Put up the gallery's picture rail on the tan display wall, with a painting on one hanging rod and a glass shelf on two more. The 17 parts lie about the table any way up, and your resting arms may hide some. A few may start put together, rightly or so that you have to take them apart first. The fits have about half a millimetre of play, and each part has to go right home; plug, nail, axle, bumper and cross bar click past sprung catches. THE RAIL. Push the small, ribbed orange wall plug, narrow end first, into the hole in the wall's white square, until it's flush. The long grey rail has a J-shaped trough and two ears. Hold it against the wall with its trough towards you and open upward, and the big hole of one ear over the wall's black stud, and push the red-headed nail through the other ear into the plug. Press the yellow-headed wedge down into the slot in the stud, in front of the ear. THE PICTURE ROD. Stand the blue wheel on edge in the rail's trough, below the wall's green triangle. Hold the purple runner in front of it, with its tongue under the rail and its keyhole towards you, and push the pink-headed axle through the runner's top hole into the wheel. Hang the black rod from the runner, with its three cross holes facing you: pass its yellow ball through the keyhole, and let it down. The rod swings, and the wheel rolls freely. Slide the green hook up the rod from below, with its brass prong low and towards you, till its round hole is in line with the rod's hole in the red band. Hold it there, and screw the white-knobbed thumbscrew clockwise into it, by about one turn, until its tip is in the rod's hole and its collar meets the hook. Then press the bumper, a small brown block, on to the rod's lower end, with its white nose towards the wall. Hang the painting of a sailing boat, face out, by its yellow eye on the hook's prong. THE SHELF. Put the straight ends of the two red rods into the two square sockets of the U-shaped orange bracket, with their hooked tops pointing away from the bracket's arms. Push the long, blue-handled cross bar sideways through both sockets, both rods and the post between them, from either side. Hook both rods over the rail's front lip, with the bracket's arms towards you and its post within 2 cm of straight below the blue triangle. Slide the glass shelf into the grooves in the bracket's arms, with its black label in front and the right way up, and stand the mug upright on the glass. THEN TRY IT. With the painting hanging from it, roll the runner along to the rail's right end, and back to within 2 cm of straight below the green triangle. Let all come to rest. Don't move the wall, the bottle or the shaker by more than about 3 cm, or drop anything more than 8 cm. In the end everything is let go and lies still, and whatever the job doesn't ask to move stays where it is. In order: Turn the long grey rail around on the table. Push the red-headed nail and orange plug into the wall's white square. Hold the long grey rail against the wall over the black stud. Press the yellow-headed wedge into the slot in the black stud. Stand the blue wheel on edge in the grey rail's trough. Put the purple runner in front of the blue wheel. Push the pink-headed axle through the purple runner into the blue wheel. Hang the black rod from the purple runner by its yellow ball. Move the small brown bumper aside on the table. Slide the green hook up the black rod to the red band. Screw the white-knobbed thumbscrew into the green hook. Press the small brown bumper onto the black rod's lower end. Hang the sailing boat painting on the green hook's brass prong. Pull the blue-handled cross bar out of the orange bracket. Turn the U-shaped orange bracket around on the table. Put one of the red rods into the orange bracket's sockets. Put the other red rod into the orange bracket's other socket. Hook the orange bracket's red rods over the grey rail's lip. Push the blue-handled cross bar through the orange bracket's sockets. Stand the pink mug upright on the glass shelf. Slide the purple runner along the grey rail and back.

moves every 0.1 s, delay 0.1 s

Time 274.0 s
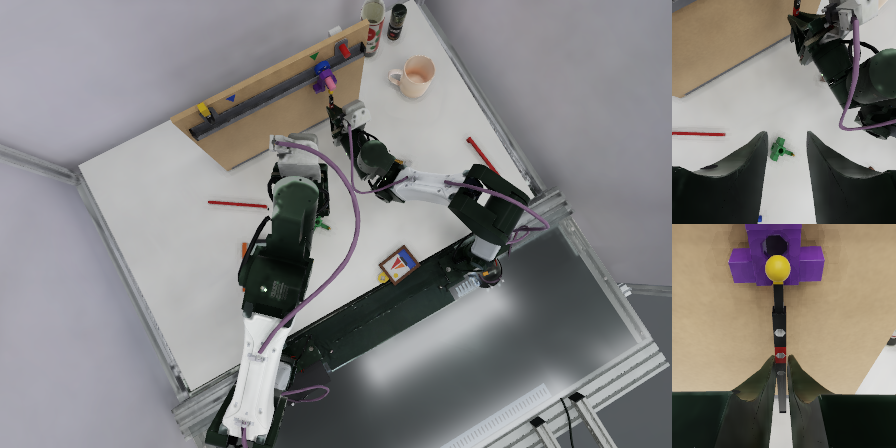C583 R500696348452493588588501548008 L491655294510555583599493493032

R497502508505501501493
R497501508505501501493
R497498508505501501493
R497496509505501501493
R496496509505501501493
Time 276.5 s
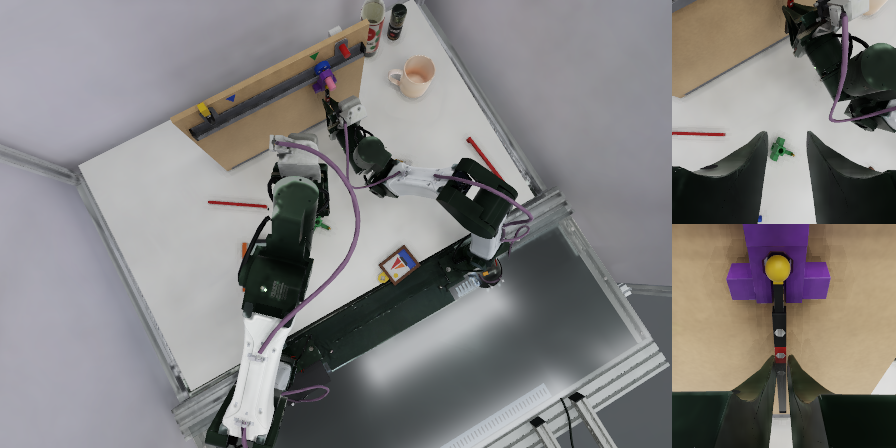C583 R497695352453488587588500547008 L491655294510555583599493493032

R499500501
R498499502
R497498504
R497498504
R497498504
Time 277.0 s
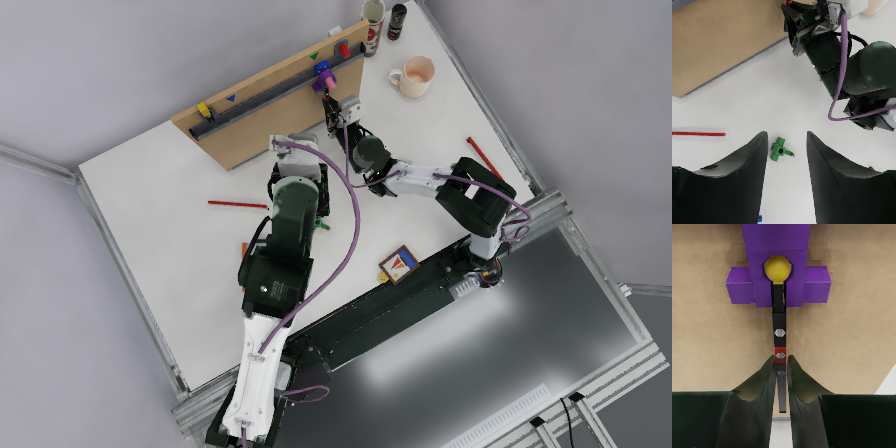C583 R497695353453487587588500547008 L491655294510555583599493493032

R497499504
R498499503
hold
hold
hold
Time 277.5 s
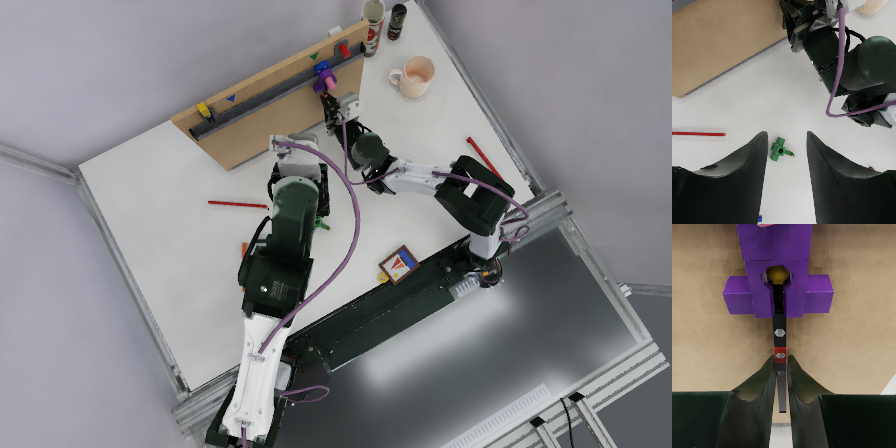C583 R496694354453487587588500547008 L491655294510555583599493493032

hold
hold
hold
hold
R500498499
R500497499
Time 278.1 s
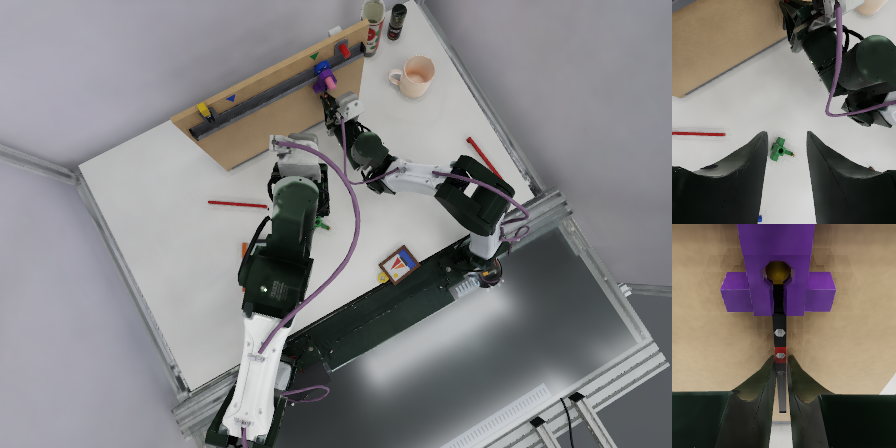C583 R496695355453489587588499548008 L491655294510555583599493493032

R500496499
R500496499
R500498498
R499500497
R500502497499500501493
R500504497
R501506498
R502508498498500500493
R502508498
R502508498
R501508497
R501507497
R502508498
R502507498
R502507498
R501504499
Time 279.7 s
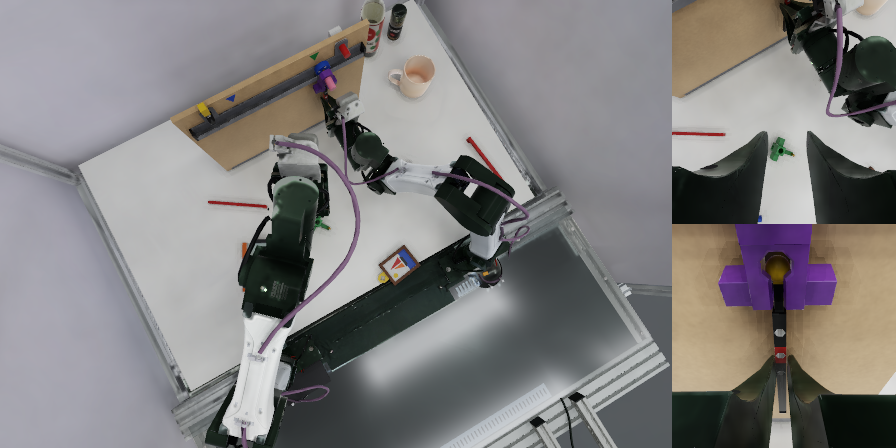C583 R496697354453490587588500548008 L491655294510555583599493493032

R501502499
R500501500
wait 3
R500500500501500500522
R499500500500500500522
R499500500500500500520
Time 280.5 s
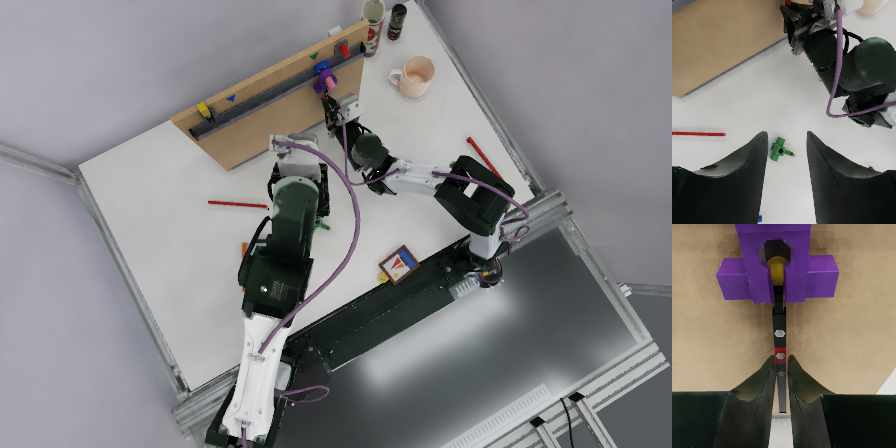C583 R497697354453490587588500548027 L491655294510555583599493493032

hold
hold
hold
hold
hold
hold
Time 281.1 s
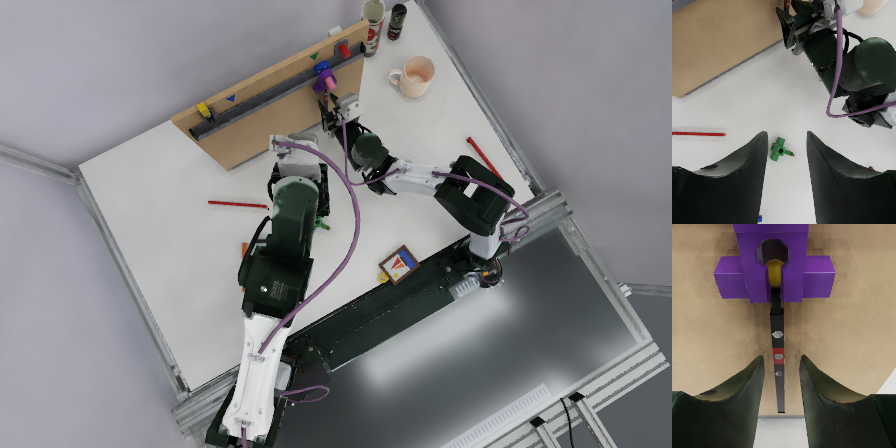C583 R497697354453490587588500548029 L491655294510555583599493493032

R503501494
R506502488
R511499482
R515491479501500500500
R522471481502500499500
R527452485503501499500
R531443489502501497500 L504509504500500500516
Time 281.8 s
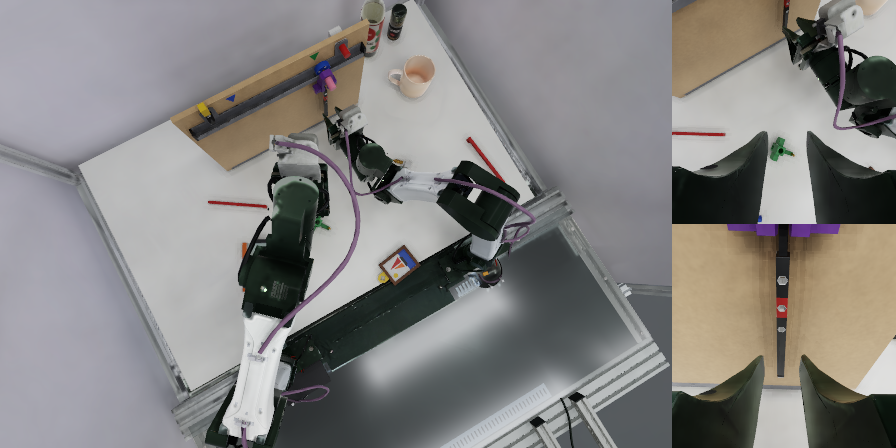C583 R500701347450495587587497549029 L491655294510555583599493493032

R533448492501501493500 L508517507501501501516
R531465495499501489500 L510522509501502501512
R533479495496500485500 L513528512
R535486495495500482500 L514526515503502501500
R536486493495499482500 L515527518504502501500
